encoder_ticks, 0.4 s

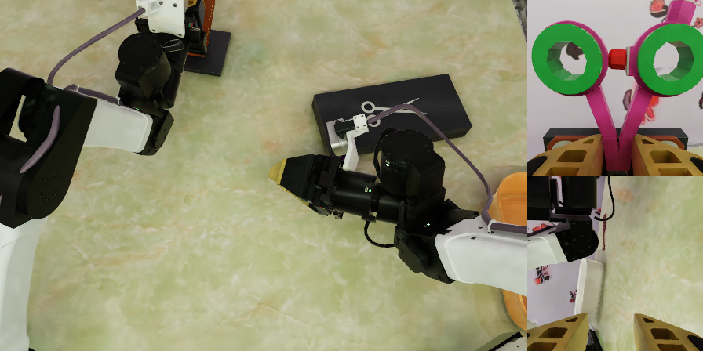R joints 27 87 24 40 -39 60, 274 -47 116, 36 89 -30, 14 -37 -92, 29. L joints -24 135 74 72 -11 2, 579 99 158, 97 -19 17, -20 -98 -1, 18. Camera 2 3 707, 42 -4 -91, -2 -100 4
2360,3035,2326,2503,1606,2731,29,1777,3589,2889,2868,1923,2076,18

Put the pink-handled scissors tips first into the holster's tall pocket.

2360,3035,2326,2503,1606,2731,30,1776,3605,2891,2884,1922,2078,0
